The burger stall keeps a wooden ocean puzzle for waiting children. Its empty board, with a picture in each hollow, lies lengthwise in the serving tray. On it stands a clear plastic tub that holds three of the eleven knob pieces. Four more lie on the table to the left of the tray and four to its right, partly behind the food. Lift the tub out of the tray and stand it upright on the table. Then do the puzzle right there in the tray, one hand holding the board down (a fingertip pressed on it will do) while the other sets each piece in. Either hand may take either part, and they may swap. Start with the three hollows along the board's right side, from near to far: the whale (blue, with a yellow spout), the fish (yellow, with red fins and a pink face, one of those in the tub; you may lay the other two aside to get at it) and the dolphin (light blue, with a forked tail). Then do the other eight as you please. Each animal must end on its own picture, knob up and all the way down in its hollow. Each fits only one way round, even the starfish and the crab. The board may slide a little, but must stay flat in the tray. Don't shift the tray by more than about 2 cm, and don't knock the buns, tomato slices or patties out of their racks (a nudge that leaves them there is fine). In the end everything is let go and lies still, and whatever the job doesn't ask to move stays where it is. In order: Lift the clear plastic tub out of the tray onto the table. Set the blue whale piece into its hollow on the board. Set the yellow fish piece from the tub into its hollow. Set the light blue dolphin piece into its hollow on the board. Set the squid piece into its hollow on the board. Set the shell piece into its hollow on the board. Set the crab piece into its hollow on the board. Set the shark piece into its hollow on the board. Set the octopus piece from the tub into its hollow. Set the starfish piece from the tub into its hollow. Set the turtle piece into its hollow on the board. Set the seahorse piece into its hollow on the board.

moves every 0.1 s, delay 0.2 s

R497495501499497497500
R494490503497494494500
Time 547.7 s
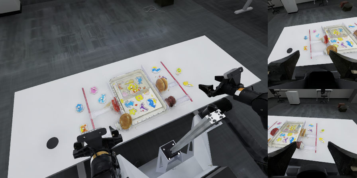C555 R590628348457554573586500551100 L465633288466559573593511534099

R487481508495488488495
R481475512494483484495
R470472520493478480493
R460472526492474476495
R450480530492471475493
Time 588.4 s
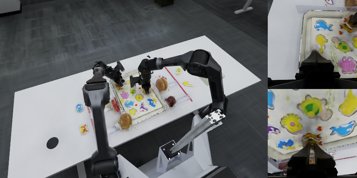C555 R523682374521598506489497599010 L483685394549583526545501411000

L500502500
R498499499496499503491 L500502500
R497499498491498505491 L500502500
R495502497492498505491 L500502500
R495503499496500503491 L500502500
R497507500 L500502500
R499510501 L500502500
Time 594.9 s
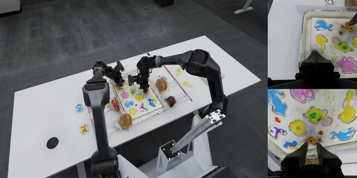C555 R519680372517599498488504599027 L483685394549583526545501411000

R500497501 L500502500
L500502500
L500502500
L500502500
L500502500
R501498497502503501500 L500495500
R502497494503506502500 L500488500
R504498487506514505500 L494475493498501503500
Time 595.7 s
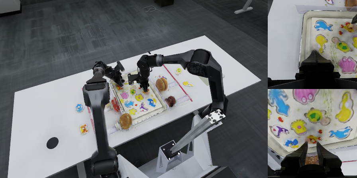C555 R519677372516599498487504599027 L483685394549583526545501411000

R505500481509521507500 L487462486498502506500
R506503472512531512500 L470456471496504513500
R506504466514539516500 L455450462496505519500
R507506462514545520482 L442453456496505523518
R506507460513547522482 L434460453496505525518
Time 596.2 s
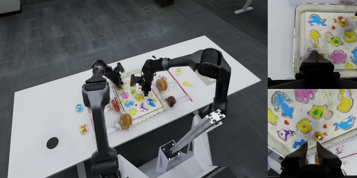C555 R522676363509599505512494599027 L480682386542589515540497408000

R506508462510544523488 L436472454496505525519
R505508465508541523500 L440480456496505524507
R504508471506534521500 L451489466497504519507
R504508476504529518500 L458494476500503516500
R502508484502520514495 L471496491503501511500
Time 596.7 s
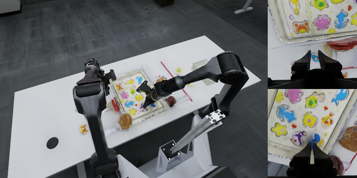C555 R525678347491597523568489573005 L458677363513599498530494405024

R502508489501513510495 L480495501506500507500
R501507494500506505500 L487489509507499504500
R501505497500502502500 L491484511507498502500
R502505499 L492482511507498501500
R502505500 L493482511507498501500
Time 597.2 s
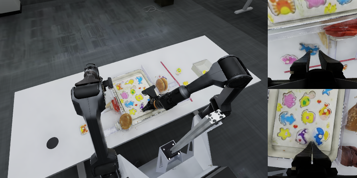C555 R525679342482594530584499554000 L451682356501600493526493404027

R502505500 L493482511507497501500
R502505499 L493481511507497501500
R502505499 L494483510506498501500
R502504500 L496487509505499500500
R502503500 L498492506503499500500
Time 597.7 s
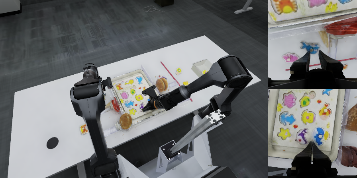C555 R526679342482594530584499554000 L449680357500600496527496404027

R501502500 L500496503
L501498502
hold
hold
hold
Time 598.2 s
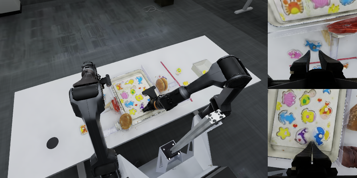C555 R526680342482594530584499554000 L449678359500600499528499404027

hold
L502509499
L504517499
L504524499
L504531497
L504528496
L503523496
L503515497
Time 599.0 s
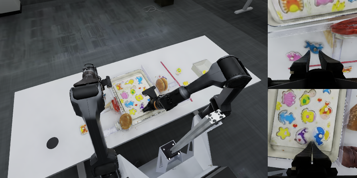C555 R526680342482594530584499554000 L449683359500600500528500404027

L503511497
L503509496
L503508496
L503508496
L503508496
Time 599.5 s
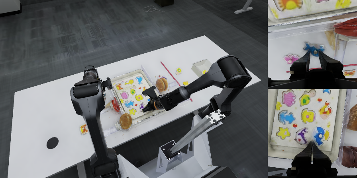C555 R526680342482594530584499554000 L449686359500600500528500404027

L503507496
L502505497
L502505497
L502504497
L502504497
L502504497
L501504497
L502504497
L502504497
L502504497
L502504497
L502504497
L502504497
L502504497
L502504497499500500473
L502504497499500500473
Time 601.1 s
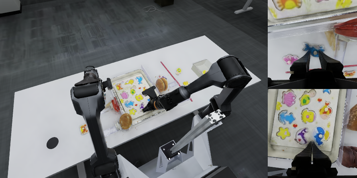C555 R526680342482594530584499554000 L449686359500600500529500404027

L502504495498500499486
L501504495498500499490
L501504495498500499491
L501504495498500499491
L501496495
L501489495
L501485495498490499491
L501482495498479499491
L499482498499463500491
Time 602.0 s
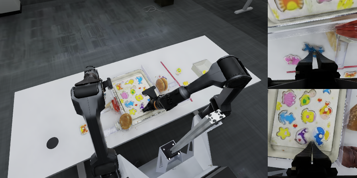C555 R526680342482594530584499554000 L449686360500600501530501405011

L497481501501453500491
L496481504502446501491
L496481506503444501491
L495482506503443502491
L495482507503442502491
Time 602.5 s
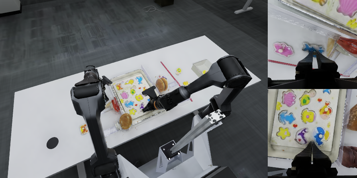C555 R526680342482594530584499554000 L450685357501600496575497434011

L495483506503442502491
L495483507503442502491
L495483507504443502491
L495483507504443502491
L495483508504443502491
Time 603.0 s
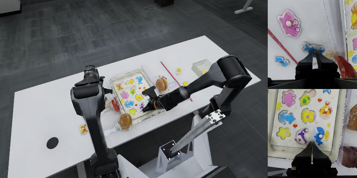C555 R526680342482594530584499554000 L450685355500600495600500509011

L495484508504442502491
L495485508504443502491
L495485508504443502491
L495486508504448502491
L495487509504452502491
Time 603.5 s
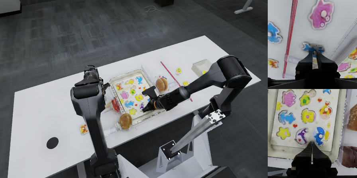C555 R526680342482594530584499554000 L450684355501600494563504577011

L495493509504462502491
L495498509504471502491
L495504509504483502491
L495508508504492501491
L495503508504497501491
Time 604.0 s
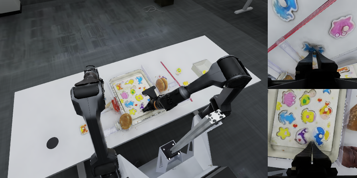C555 R526680342482594530584499554000 L451685355501600494512506599011

L495502506503499501491
L496501505
L496501504
L496501504502500501518
L496501504502500501519
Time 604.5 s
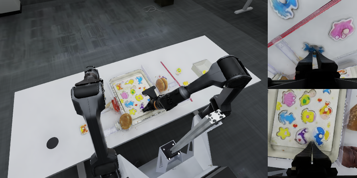C555 R526680342482594530584499554000 L451686356501600496508504600011

L496501503501500501514
L497501499
L498501498
L499500498
hold
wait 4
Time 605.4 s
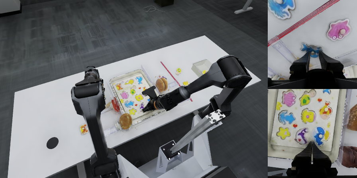C555 R526680342482594530584499554000 L451686358500600499508501600028

L499494499
L499487499
L499482500501509499500
L500477500504518498500
L499476504509533497500
L499474507513542497500
L500475509515549497500
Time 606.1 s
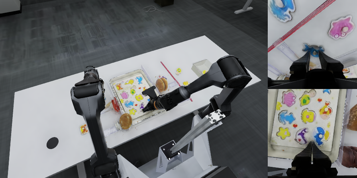C555 R526680342482594530584499554000 L450686355501600496519504598028

L500476511517551498500
L500477512519553500500
L500478511521553501500
L500478512522552503500
L499478512523552504500
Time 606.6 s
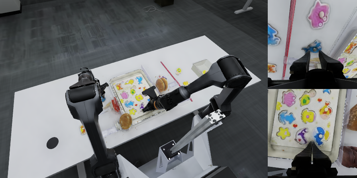C555 R526680342482594530584499554000 L450683354509599505576490564028

L499478512523552505500
L498478512524551507500
L498479512524547508500
L498480511523543508500
L498482511521536508500
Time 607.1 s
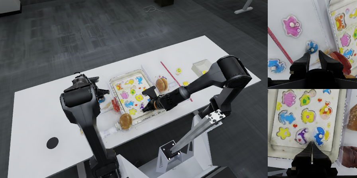C555 R526680342482594530584499554000 L450681355518597518598483494028

L497483510519530508500
L497484510515520506500
L497485510513514505500
L497484510510507504500
L497484509508503503500
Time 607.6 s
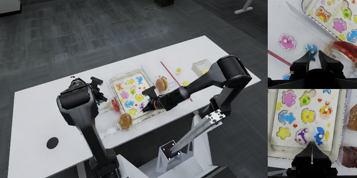C555 R526680342482594530584499554000 L450681356524593527585493449028

L496484509506500502500
L496484509506499502500
L496484509506499502500
L496484509506499502500
L497486507505499501500
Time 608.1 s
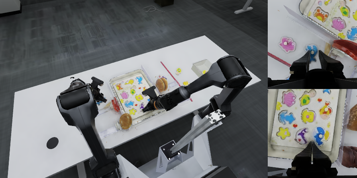C555 R526680342482594530584499554000 L450681357524593528583496444028

L498490505503499501500
L499495503
L500497502
hold
hold
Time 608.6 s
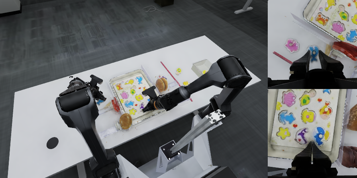C555 R526680342482594530584499554000 L450678359522592533584499445028

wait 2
R500504500 L500507499
R499508500 L500515498
R499511500 L500523498
R498513499 L502530496499501499500
R499512498 L503527495
R500510498 L503522495
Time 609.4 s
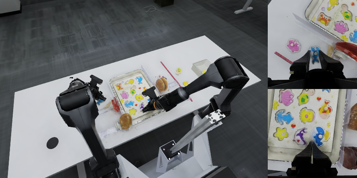C555 R526682342483594531585498553000 L449680360521591535584501446028

R501507498 L503515495
R502504499 L503511495
R503504498 L503509495
R503504498 L503508494
R503504498 L503508494
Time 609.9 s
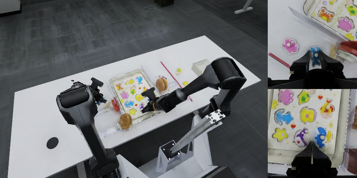C555 R525684342482593531585499553000 L449684360521591535584502445028

R503504498 L503508494
R504504499 L502507496
R503503499 L501504498
R503503499 L501502499
R503503499 L501502499
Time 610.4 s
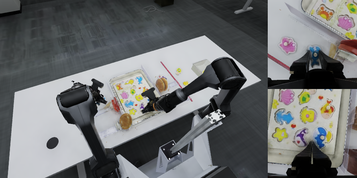C555 R525684342481593531584499554000 L449686359522592534584500445028

R503503499
R502503499
R501502499
R501502498
R501502498
R500502499
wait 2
R501502499
R501502499
R500502499
R500502499
R500502498 L500500499500500500472
R501502498 L500501499500500500472
R501502499 L501501498500500500486
L501501498500500500491
R501502499 L501501498500500500491
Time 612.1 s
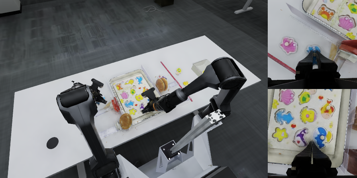C555 R525684342481593531584499554000 L449686359521591534584501446010

R500502498 L501501498499500500491
R501502499 L501493499
R501502499 L500485499
R500502499 L501465499
R500502499 L501446501
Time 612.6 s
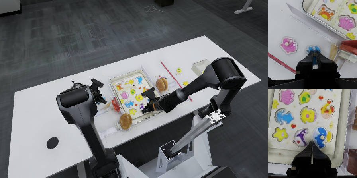C555 R525684342481593531584499554000 L449686358521592534584500446010

R501502499 L506424510502499501491
R501502499 L511410517503496502491
R500502498 L532426529501489503491
R500502498 L552447539500483504491
R500502499 L565476546499479504491
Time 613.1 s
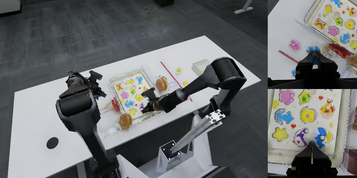C555 R525684342481593531584499554000 L452667360521592532585498448010

R501502499 L568492549500477504491
R501503499 L566505553502475505491
R501503499 L565511554503475505491
R500503499 L564513554505475504491
R500503499 L564513554506475504491
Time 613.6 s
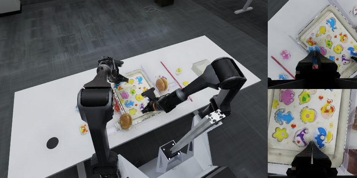C555 R525684342481593531584499554000 L479665375507596528596501472010

R500503499 L559512549506477503491
R501503499 L553510544506480503491
R501503499 L542508535505483502491
R500503498 L533505529505486502491
R500503498 L519502520505491501491
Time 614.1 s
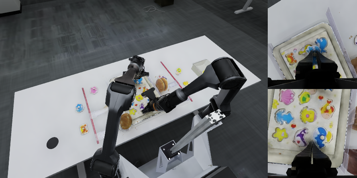C555 R525684342481593531584499554000 L505678393492595529600508501010

R500503499 L509499513505495500491
R501503499 L503492509505498499491
R501503499 L502489509505499499491
R501503499 L502489508504499499491
R500503499 L502489508504499499491
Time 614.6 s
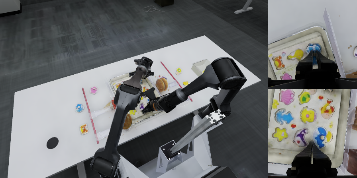C555 R525684342481593531584499554000 L511684397487595529599510510010

R501503499 L502489508504499499491
R500503499 L502489508504499499491
R500503499 L502489507504500499491
R500503499 L502490505503500500491
R501503498 L501491505
R501503498 L501492504
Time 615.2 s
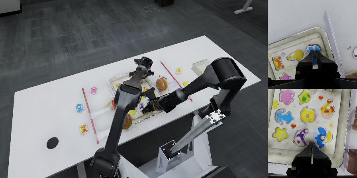C555 R525684342481593531584499554000 L511684398487594530599510511010

R501503499 L501495501
R501503499 L501498499
R500503499 L501499499
R500503499 L500499499
R501503499
R501503499
R501503499
R500503499 L498503499500502500491
R500503499 L498507498501505500491
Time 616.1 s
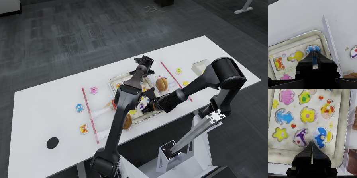C555 R525684342481593531584499554000 L511682399487594532599510511010

R500503499 L498508499501504500491
R501503499 L498508501501503500491
R501503499 L498505502
R501503498 L498504502
R500503498 L498503501
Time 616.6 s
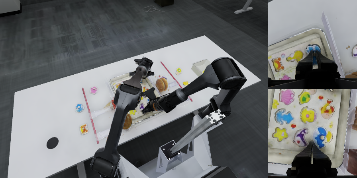C555 R525684342481593531584499554000 L511683398488594533599510509010

R500503499 L498503501
R501503499 L498503501
R501503499 L498503501
R501503499 L499503501
R500503499 L500503500
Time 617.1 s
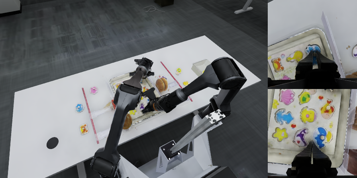C555 R525684342481593531584499554000 L511684398488594533599510508010

R500503499 L500502500
R501503499 L500502500
R501503499 L499502499
R501503499 L500502499
R500503499 L500502500
R500503498 L500502499
R500503498
R501503499
R501503499
R501503499 L500500501
R500503499 L500499502
R500503499 L500499503
R501503499 L500499503
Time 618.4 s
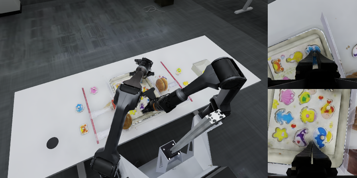C555 R525684342481593531584499554000 L511684399488593534599510507010

R501503499 L501499502
R501503499 L501498502
R500503499 L501497502
R500503499 L501497502
R500503498 L502498502
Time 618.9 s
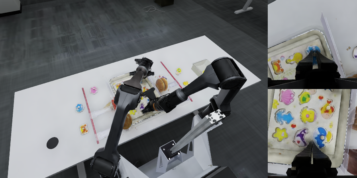C555 R525684342481593531584499554000 L511684399488593533599510507010

R501503498 L502498502
R501503499 L502497502
R501503499 L502498502
R501503499 L501498502501500499514
R500503499 L501498502501500499508
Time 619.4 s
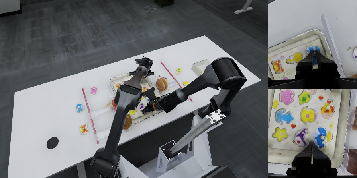C555 R525684342481593531584499554000 L511684400488594533599511507010

R500503499 L501498502501500499505
R500503499 L500498501
R501503499
R501503499
R501503499
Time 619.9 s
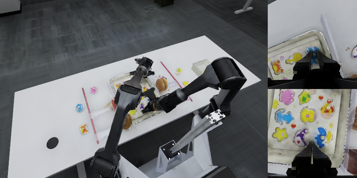C555 R525684342481593531584499554000 L512684400488594533599510507018

R500503499 L499498500
R500503499 L499497500
R500503498 L500494500
R501503498 L500491500
R501503499 L500485499500500500510
R501503499 L499481498499500500510
R500503499 L499479498499500500506
R500503499 L499480498
R501503499 L499486498
R501503499 L499492498
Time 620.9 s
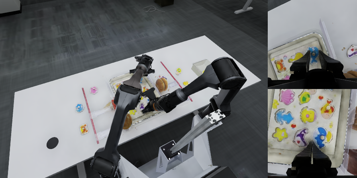C555 R525684342481593531584499554000 L512679401489593534599509507027

R501503499 L499496498
R500503499 L499497498
R500503499 L499497498
R501503499 L499498497
R501503499 L499498498
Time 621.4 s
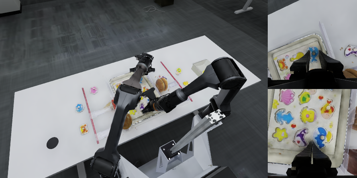C555 R525684342481593531584499554000 L512677401489593534599509507027

R501503498 L499498499
R500503498
R500503499
R501503499
R501503499
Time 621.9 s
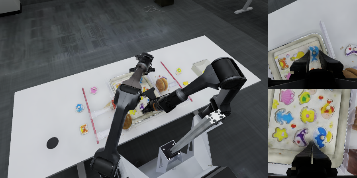C555 R525684342481593531584499554000 L512677400489594533599510507027

R501503499
R500503499
R500503499 L495499497500498499500
R501503499 L490497494500495498500
R501503499 L477498486499488495500
R501503499 L467499482499481493500
R500503499 L452501473498473489500
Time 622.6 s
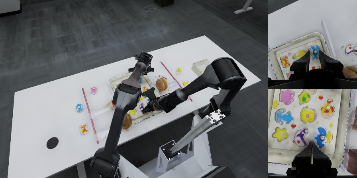C555 R525684342481593531584499554000 L509675398489594532599509509027

R500503499 L442502468498468488500
R500503499 L436502464497464487500
R501503499 L434503462497462487500
R501503498 L434503461497461487500
R501503498 L434504460497461488500
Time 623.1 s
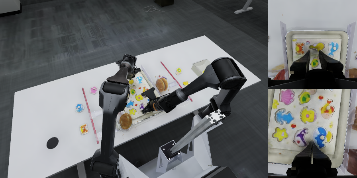C555 R525684342481593531584499554000 L488674385490597524588497547027

R500503499 L434505460496461489500
R500503499 L434506460495461490500
R501503499 L434506459495461491500
R501503499 L433507458494461492500
R501503499 L434508456493460493500
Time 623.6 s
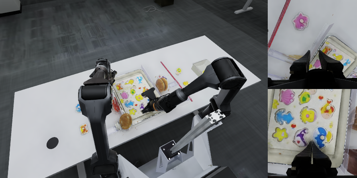C555 R525684342481593531584499554000 L457674367495599513545490589027

R501503499 L434508455492460493500
R500503499 L439509456492462494500
R500503499 L443509458492465495500
R500503499 L453511465493470495500
R501503499 L461513471493475496500
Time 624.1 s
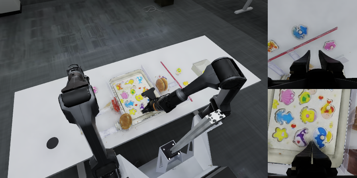C555 R525684342481593531584499554000 L432674353497600506497494600027

R501503499 L474512479495482497500
R501503499 L483512485496487498500
R500503499 L492510491497493498500
R500503498 L497509495497497499500
R500503498 L500508496497498499500
